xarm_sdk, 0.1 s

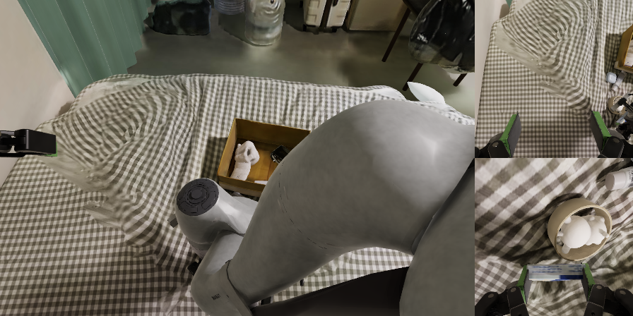R 273 37 47, -2 -5 -100, 67 -74 3, 66. L 351 324 426, 50 0 -87, 1 -100 0, 88. Camera 53 3 834, 55 -2 -83, -4 -100 0
right.set_servo_cartesian([272.9, 37.3, 47.1, 178.4, 2.7, 41.8])
right.set_gripper_position(637)
left.set_servo_cartesian([351.0, 323.8, 425.8, 179.8, -30.0, 0.6])
left.set_gripper_position(850)

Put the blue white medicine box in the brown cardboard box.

right.set_servo_cartesian([272.3, 28.7, 119.5, 177.3, 3.0, 42.8])
right.set_gripper_position(245)
